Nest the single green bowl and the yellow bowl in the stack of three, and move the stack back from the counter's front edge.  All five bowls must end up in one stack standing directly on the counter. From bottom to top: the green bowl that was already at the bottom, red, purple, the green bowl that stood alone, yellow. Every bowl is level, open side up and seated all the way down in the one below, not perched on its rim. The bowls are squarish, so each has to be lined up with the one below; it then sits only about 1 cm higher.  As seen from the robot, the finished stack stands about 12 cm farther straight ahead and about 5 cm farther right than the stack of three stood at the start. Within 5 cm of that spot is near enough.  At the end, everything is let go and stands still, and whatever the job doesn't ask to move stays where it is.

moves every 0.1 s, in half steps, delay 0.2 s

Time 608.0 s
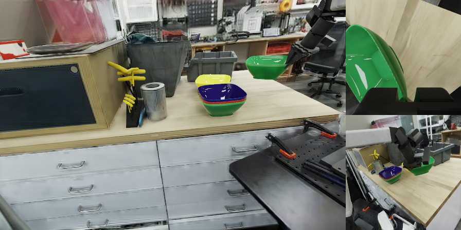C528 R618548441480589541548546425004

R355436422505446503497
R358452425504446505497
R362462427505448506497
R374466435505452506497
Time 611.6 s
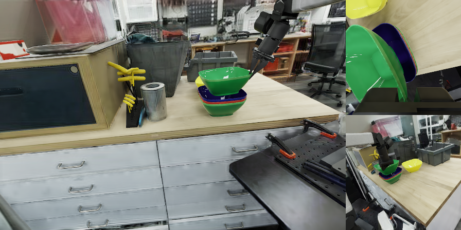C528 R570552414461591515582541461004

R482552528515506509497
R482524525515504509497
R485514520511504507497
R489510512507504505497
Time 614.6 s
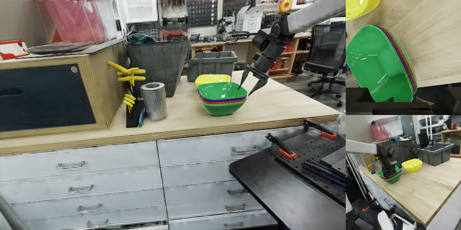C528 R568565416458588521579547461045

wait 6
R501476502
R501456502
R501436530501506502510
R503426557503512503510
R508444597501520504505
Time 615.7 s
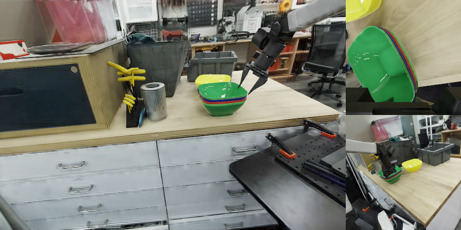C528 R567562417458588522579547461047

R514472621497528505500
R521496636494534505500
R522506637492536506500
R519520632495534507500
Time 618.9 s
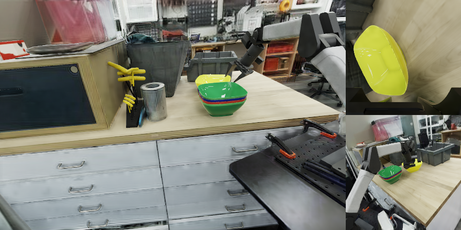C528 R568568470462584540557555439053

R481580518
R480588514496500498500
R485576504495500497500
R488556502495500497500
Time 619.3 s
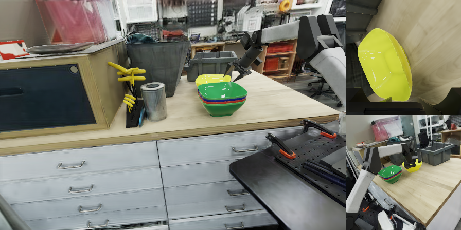C528 R567570473461581543557558441053

R493540504
R493536504
R494536502
R494536502
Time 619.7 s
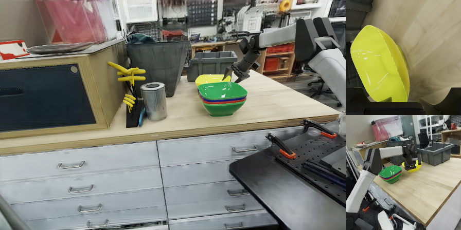C528 R566574473461582542557557441053

R496532501496500498460
R497520500497500497460
R498500501500500500460
R498488504503500500482
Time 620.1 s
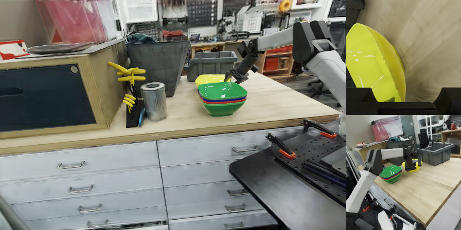C528 R566579473462583540557555440029

R500490503
R500490503
R500490503
R500470503504500502497
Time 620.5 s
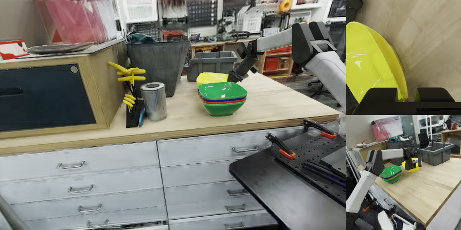C528 R566580473463584540558555439004

R498448504508498504497
R498412504512498505497
R497376505518498509497
R496334501522498511497
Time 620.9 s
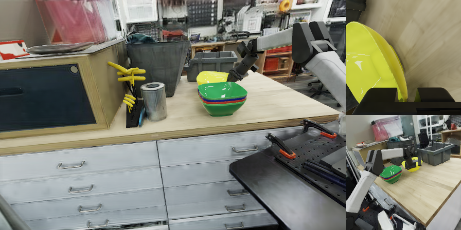C528 R566578474463583542558556440004

R495302497527496514497
R498294457523490509497
R502296421519484508497
R506338373506474501497
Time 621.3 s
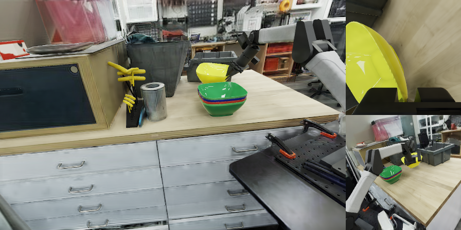C528 R565565476462580547557560444004

R505388340496466495497
R504444320484462490497
R502478311479460487497
R505488314477458488497
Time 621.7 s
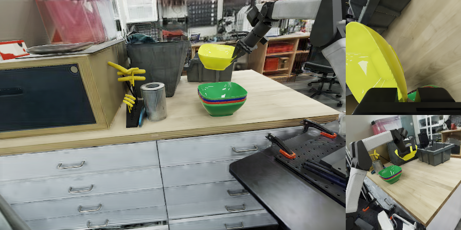C528 R567542462459578548561562451004

R508480315480458488497
R510468331484462490497
R511464343488464492497
R508468374492472496497
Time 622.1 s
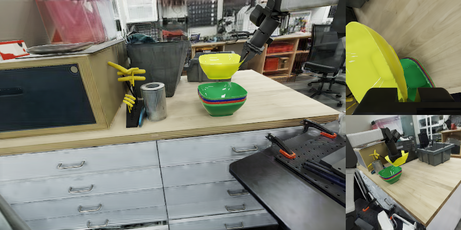C528 R568544437461587530574549454004

R508476397493476498497
R508484431494484499497
R506486454496488501497
R503486466498492504497
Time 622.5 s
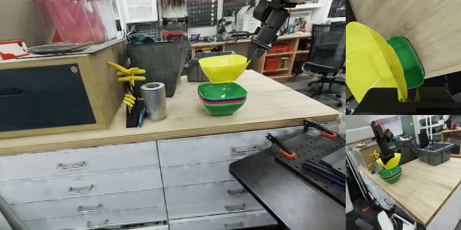C528 R569541421462590521581544461004

R503484469498492504497
R501484470499492506497
R501484470499492506497
R500484474499494506497
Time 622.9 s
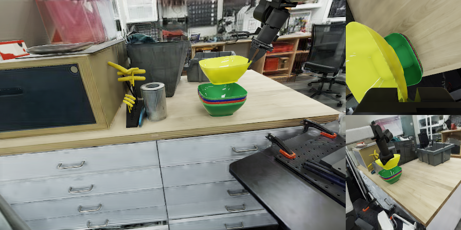C528 R569541419463591520582542461004

R499484483501496504497
R498490491
R497500497
R499504498
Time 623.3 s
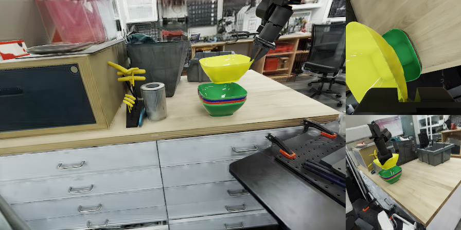C528 R570539416461590519582544464004

R498506501
R498504501
R498504501
R500504503
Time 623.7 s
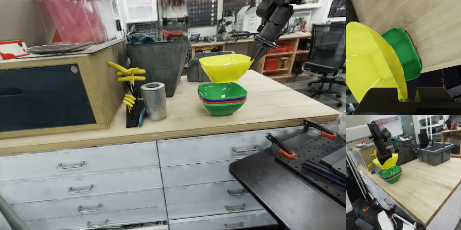C528 R569538416460590519582544464004

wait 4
R498522504
R497542505501500502497
R495570507
R490578513506500508497
R487572521513502510497
R480566529519502513497
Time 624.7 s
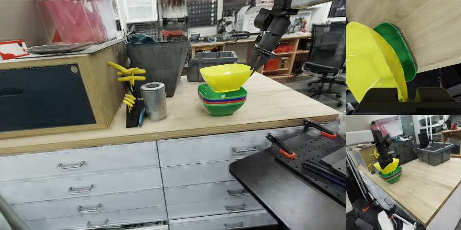C528 R570549413462592513583540461004

R480544535521502513497
R481528537520502512497
R485506528516502510497
R486494524512502508497
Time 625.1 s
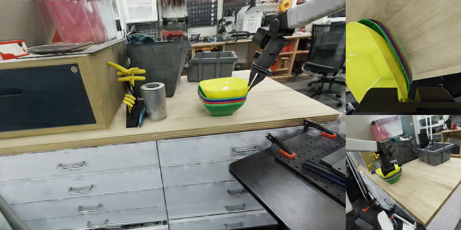C528 R570563413460591513582542461004

R488488520511502507497
R490488516508502506497
R491488515507502505497
R492488512507502505497
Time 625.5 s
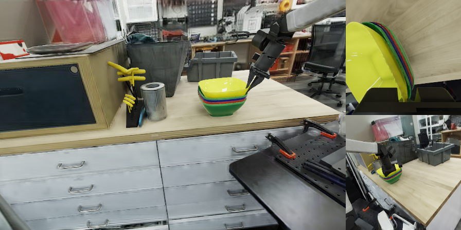C528 R569565415459590516582544463004

R493490511505502503540
R496490508505502503540
R498492504503502503540
R500496500500502500522
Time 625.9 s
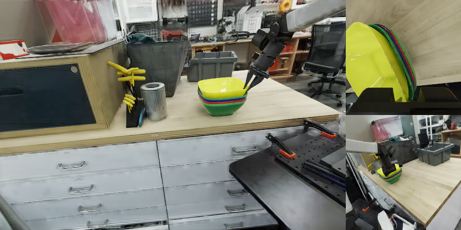C528 R568564416457589518581546464021

R505504496497502497505
R506508495
R506508495
R506508495
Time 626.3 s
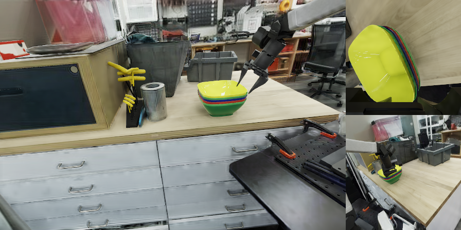C528 R567562417456587521580549464053

R506508495
R505508496
R505508496
R505506496
R505506496
R505506496
R503506497
R503504500
hold
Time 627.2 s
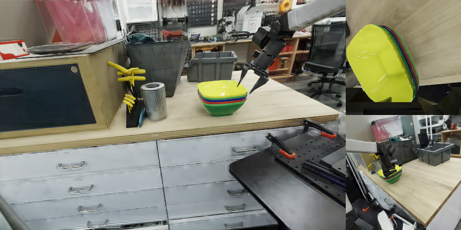C528 R567562417457588520580548464053

hold
R501482502500498500500
R504460505500496500500
R515458534500474497500
R528460565505452496500
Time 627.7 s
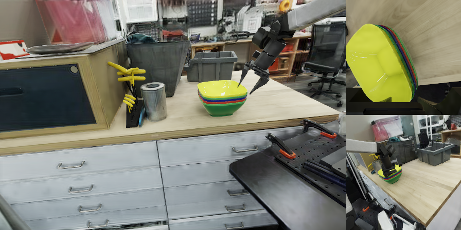C528 R568562416457589519580546463053

R541484588503432495500
R560508582495420491500
R549536553491424492500
R528550524489432496500
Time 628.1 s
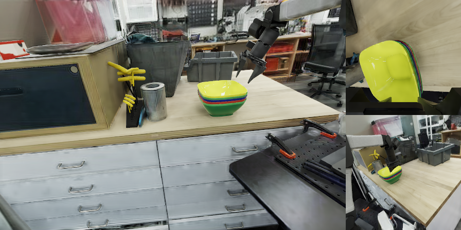C528 R570555430458589515588545482053

R502568483486452499500
R484576477487470503500
R469584479492482506500
R456590494499488508500
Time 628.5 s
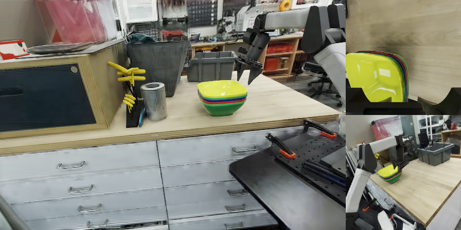C528 R575563437460592501592539504053

R455574514509492511500
R459554529515494511500
R470532533516498513500
R480520529512500511500
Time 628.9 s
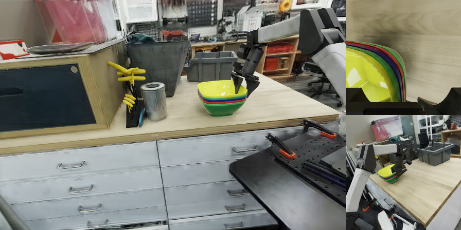C528 R572576431463592491592538507053

R487516521506500511500
R487508519505500509500
R487506516505500509500
R487506516505500509500
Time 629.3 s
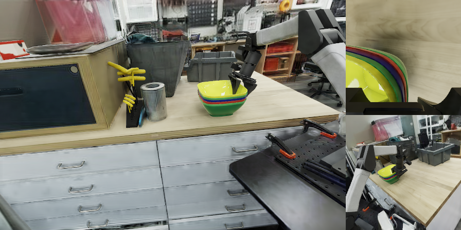C528 R570578433462592495592539509053

R489508515502500509460
R492508509499500506460
R495508504500500503460
R498504504500500500481
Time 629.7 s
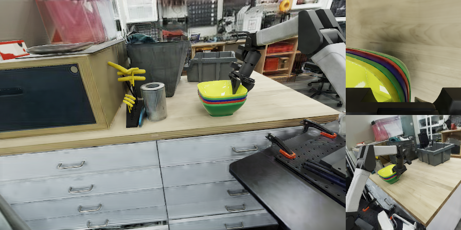C528 R569579435459591497590541510030

R503504503500500500488
R503504503500500500488
R501504502500500500488
R500478503
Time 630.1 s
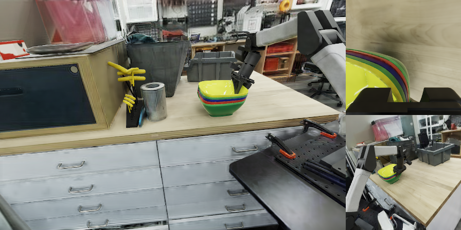C528 R568579435458590496590543510012

R500454503
R499422506502504499490
R500392503502508499490
R496398517500526500490
R485412523497544505490
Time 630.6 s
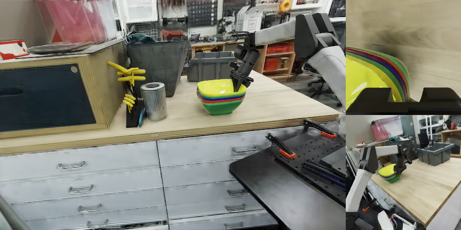C528 R568576437459591497591541510012

R478434526492560509490
R474452534490570510490
R471458550496576511490
R468454568505578512490
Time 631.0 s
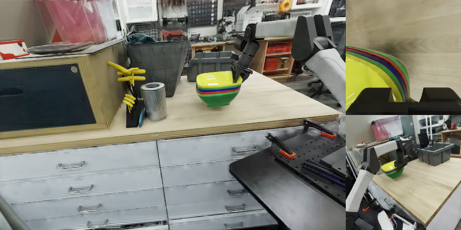C528 R567570442462592504592538493012

R466460572509572514490
R467468566511562514490
R471482553511544514490
R476494540510528512490
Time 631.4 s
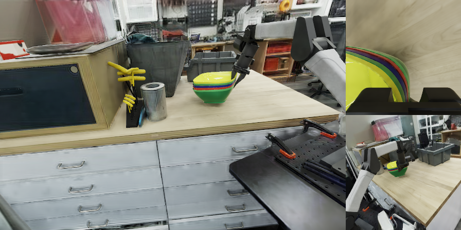C528 R565571449467593514585535460012

R477492532513516513490
R477490529516508513490
R479498525515506511490
R483498520513504510490
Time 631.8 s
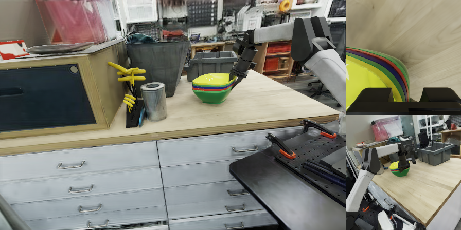C528 R564576453469593518578536449012

R487500516511504507490
R495506512510504502490
R496504511508504501490
R496504511508504501490
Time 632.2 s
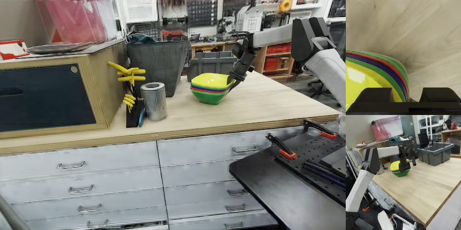C528 R562579455465591520576540449011

R496504511507504499490
R496504511507504499490
R498504510507502499536
R498504510507502499536
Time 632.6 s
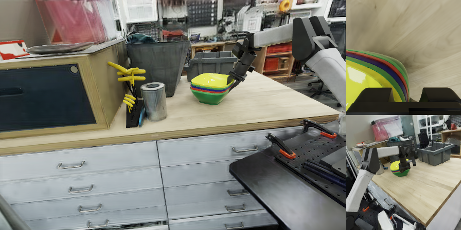C528 R562579455465591521576541449011

R498502510507502499531
R501494502503502497510
R502488496
R504488492
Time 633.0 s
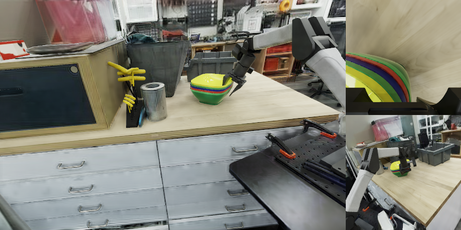C528 R561581457463590524575544450048

R505488491
R505488491
R505488491
R505488491
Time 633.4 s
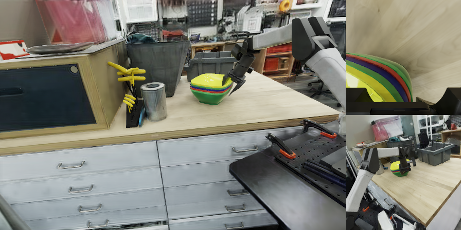C528 R561581457464590525575544450047

R504488492
R503488495
R503488497
R500490500
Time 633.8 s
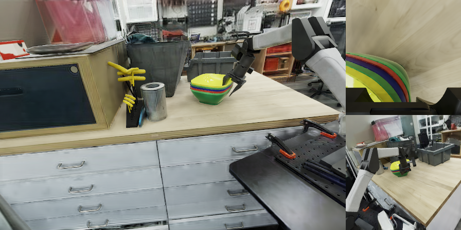C528 R561581456465591524575542449047

R501494502
hold
hold
hold
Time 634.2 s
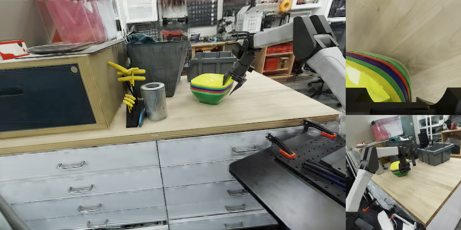C528 R561579456465590524575543449047

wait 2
R509482495
R517460489
R531420477500500500527
R543386470500500500527
R553368469503500500516
R555366473
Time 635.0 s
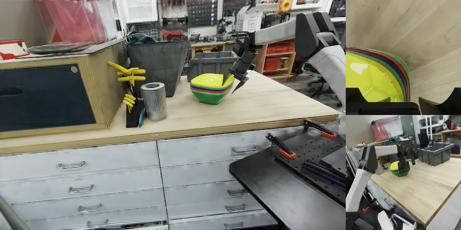C528 R563574453465591523575542449067

R545392476
R532422476
R517460480496496501500
R509484485493496501500
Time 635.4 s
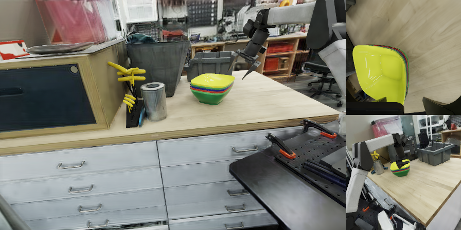C528 R570555451466590527574543449074

R505496493496496501500
hold
R501504504
R502504506
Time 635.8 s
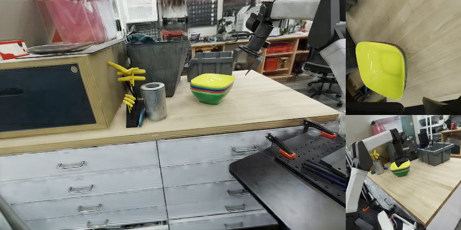C528 R571551448466591525575542449074

R501504507
R499510506
R498514504
R494514502
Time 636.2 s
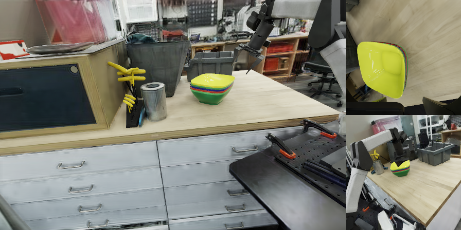C528 R572549448466590526576542450074

R496514501
R497510500
R498504501
hold
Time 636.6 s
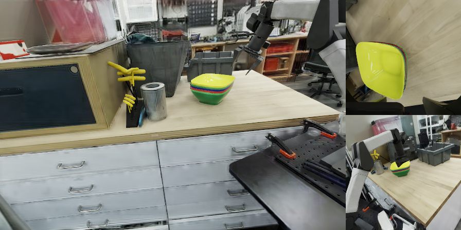C528 R572551448465591524575542450074

hold
hold
hold
hold
hold
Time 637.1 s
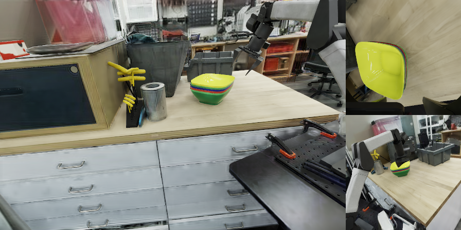C528 R572551448465591524575542450074

hold
hold
hold
hold
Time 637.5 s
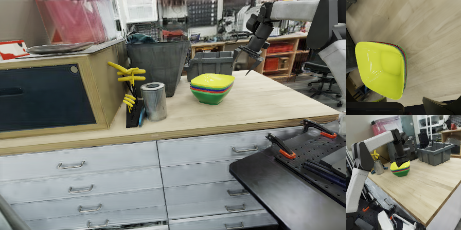C528 R572551448465591524575542450074

hold
hold
hold
hold
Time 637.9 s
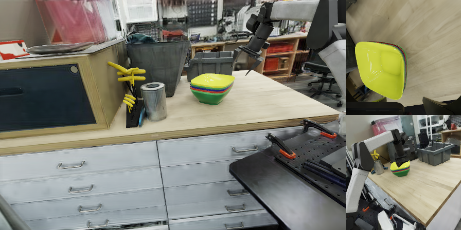C528 R572551448465591524575542450074

hold
hold
hold
hold
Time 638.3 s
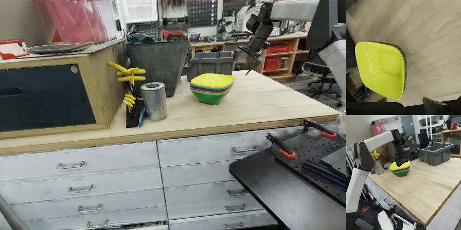C528 R572551448465591524575542450074

done
